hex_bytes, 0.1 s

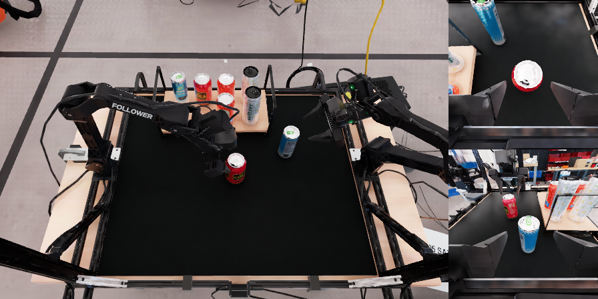R 275 805 561, -90 43 -8, -8 2 100, 79. L 14 830 459, 57 82 -4, -6 -1 -100, 78. Camera 963, 0 86 51, 100 0 0

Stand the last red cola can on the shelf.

8008008008008008000127FD80488D800800800007
